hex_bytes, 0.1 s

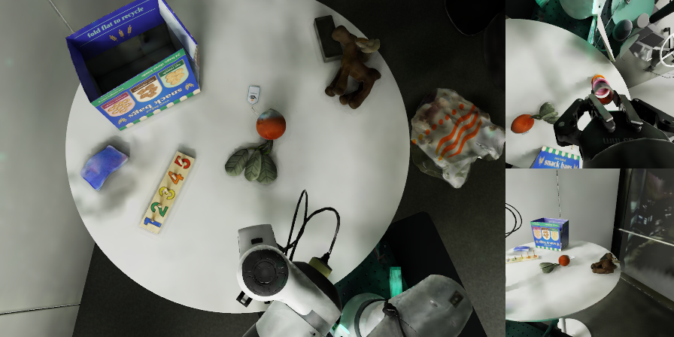R 14 1049 14, 0 100 0, -58 0 -82, 46. Camera 1188, 0 97 23, 100 0 0

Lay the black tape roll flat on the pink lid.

8077F982E7F780C805EF2
